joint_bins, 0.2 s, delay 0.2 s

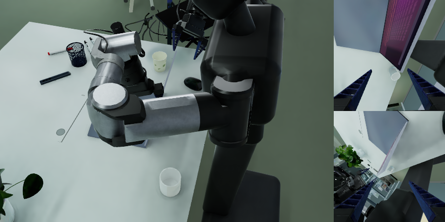R joints -38 -125 70 -127 -175 47 -80, 205 -236 283, 16 72 -68, -74 -37 -56, 103. L joints -92 52 -70 -107 106 84 86, 283 52 254, -19 -15 -97, -93 -28 23, 103. Camera 24 702 1047, 17 -62 -76, -97 -26 0

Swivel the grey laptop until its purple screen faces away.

102 128 145 136 137 139 140 254 126 132 130 131 131 132 133 255
